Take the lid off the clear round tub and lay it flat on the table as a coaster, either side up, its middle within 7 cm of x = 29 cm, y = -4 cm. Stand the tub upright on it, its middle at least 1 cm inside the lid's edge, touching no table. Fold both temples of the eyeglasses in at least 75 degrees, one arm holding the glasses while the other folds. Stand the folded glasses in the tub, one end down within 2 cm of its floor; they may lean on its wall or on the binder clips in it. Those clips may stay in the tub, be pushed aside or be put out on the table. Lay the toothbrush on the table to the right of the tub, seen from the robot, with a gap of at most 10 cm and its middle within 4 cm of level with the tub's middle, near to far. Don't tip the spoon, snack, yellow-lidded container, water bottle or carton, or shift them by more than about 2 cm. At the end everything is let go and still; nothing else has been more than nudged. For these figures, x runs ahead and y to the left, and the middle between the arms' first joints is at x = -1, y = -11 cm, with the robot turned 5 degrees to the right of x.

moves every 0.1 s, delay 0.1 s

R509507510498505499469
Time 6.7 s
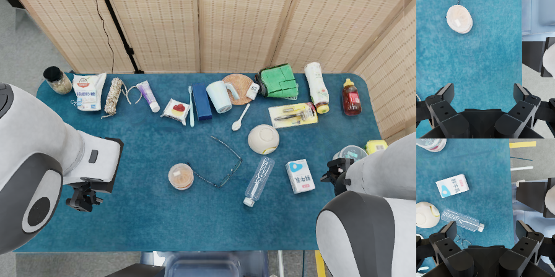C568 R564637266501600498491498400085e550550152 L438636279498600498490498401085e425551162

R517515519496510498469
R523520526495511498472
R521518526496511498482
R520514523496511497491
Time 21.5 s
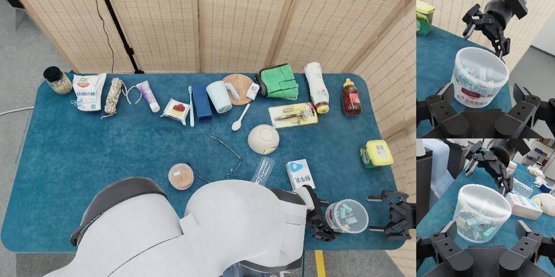C568 R622696263408537508493462592084e610584228 L597695261592539491507462408085e480578242

hold
hold
hold
hold
R502498500507497497460 L498500500493496500460
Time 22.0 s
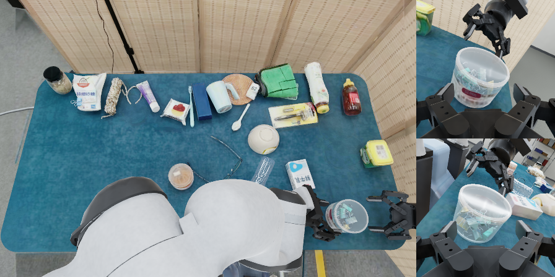C568 R622696263408537508493462592084e609583228 L597695261592539491507462408085e479578243

R503495501513494493460 L497499499487492500460
R502492500515493491460 L497498500485491500460
R500492499515493492460 L497497500485491500462
R500495498515492492463 L497497500485492500471
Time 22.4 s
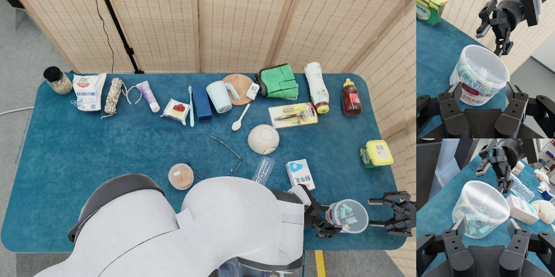C568 R624694264411545507480447583058e607579226 L596695261593537494516446418060e478578244

R501496499515492492473 L496498500485491500480
R501493499514491492482 L497497499485491499489
R501493499514491492492 L497497500485491499500
R501495499514491492500 L496497499485492499500
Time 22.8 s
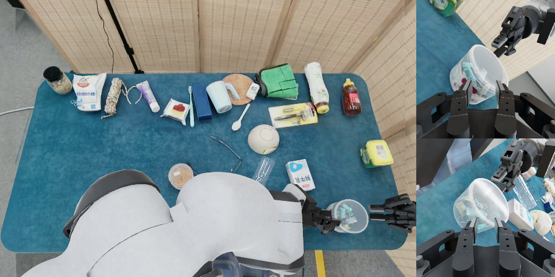C568 R625691264416554507463434565026e603572224 L595694261593536497526428435035e476578245

R501495499513491492500 L496497501485492499500
R501494499513490492500 L497497500485492498500
R501493500513489492500 L497497500485491498500
R501494499513489492500 L496498500485491498500
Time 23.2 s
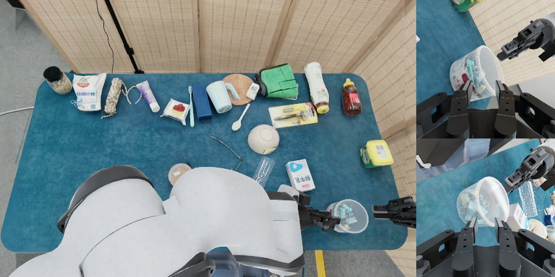C568 R626689264422562507446428544026e599567221 L594693261594534500531415457035e474577247

R501495498512489492500 L497498500485492499500
R501494498512489492500 L498498500484492498500
R501494499512488492500 L498499500484492498500
R501494500512488492500 L498500499485492498500
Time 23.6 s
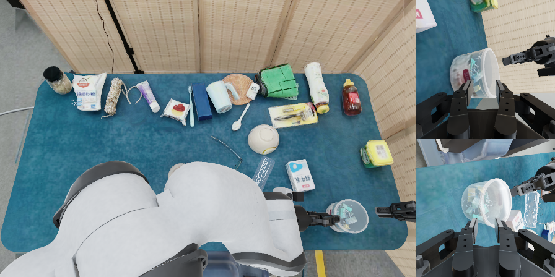C568 R627687264429570506432429519026e595562218 L593692261595532504533407483035e472577249

R501494499511488493500 L498499500485492498500
R501495499510488493500 L503499501490495498500
R501495499509490494500 L507501501496498499500
R500497499506492495500 L508502501
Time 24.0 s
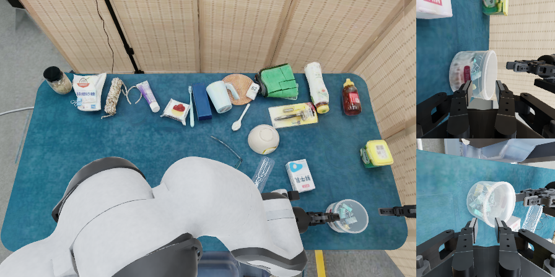C568 R629684264436576505424436495026e590558215 L594692261595531507531405502035e471578251

R500497498505493496500 L507502500
R501498499505493496500 L506501500
R500497500506493496500 L507503501
R500497499505494496500 L507504501
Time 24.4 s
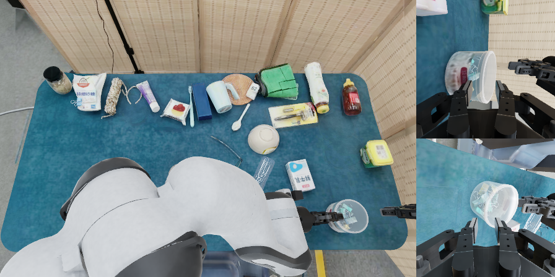C568 R629683264440580505421442481026e588556213 L596692261595531507531405503035e472580251

R499498499502497498500 L504503501
hold
hold
hold
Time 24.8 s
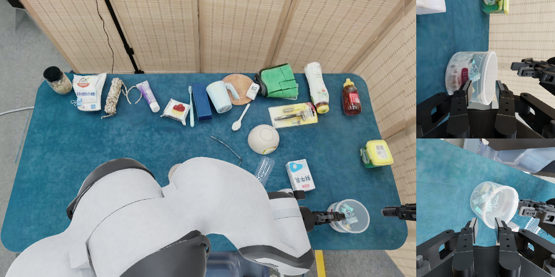C568 R629682264442581505420445475026e587555212 L598693262595531507531405503035e473581252

hold
hold
hold
hold
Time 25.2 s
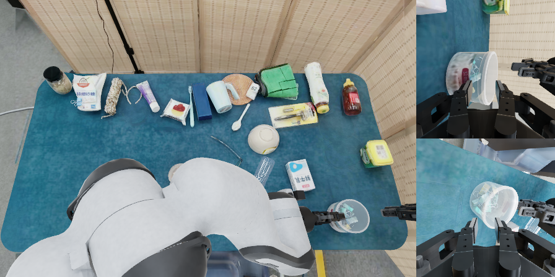C568 R629682264442581505420445476026e586555212 L598693262595531507531405503035e474581251

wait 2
R503494500503496498500 L501499500500500500465
R505487500506491495500 L503500500500500500465
R506482501507490494500 L503500500500500500469
R503483500506490494500 L502501500500500500477
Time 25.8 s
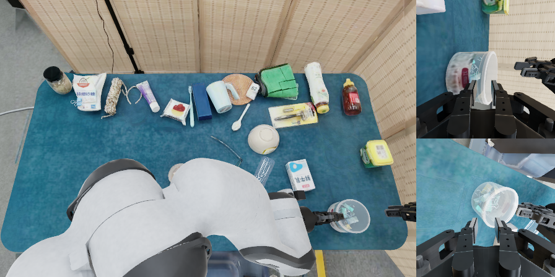C568 R631679264445583505421449466026e585553210 L598693262595531507531405503018e474581251

R502489500506489495500 L499493500499500500486
R502490501506489494500 L497485500499500500488
R501490501506490494500 L492473500500502501488
R499490501505490494500 L488466500501504502488
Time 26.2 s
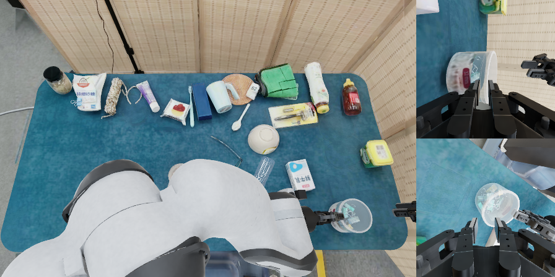C568 R632673264451587504424459450026e581551207 L598689262595531507531405503013e473578250

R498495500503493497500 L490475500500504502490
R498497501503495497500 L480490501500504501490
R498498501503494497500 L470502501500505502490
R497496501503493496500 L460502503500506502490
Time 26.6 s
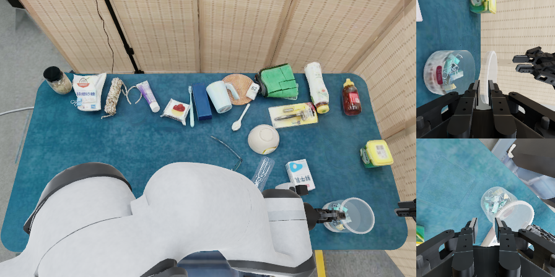C568 R632671265455589504428466440026e578549205 L591681262594534502534406500012e467570246

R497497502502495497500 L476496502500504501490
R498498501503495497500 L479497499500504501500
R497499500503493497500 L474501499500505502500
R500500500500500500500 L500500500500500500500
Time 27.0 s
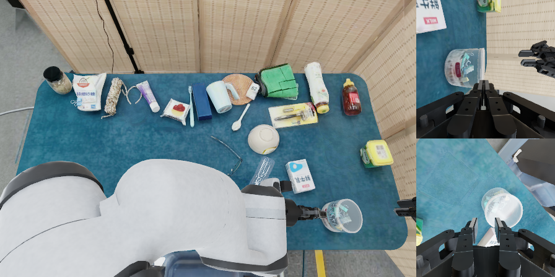C568 R631670265458591504432471432026e576548203 L580682263593537497537407497001e461566245

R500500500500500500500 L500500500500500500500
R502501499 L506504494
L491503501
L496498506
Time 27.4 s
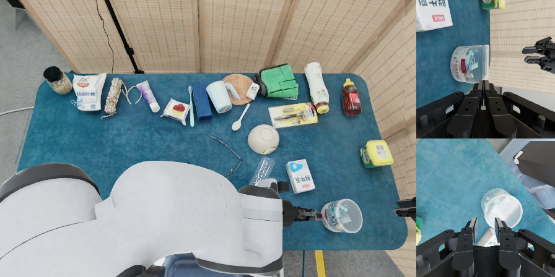C568 R631670265458591503433472431026e575548203 L578682263592538496538408497001e461565245

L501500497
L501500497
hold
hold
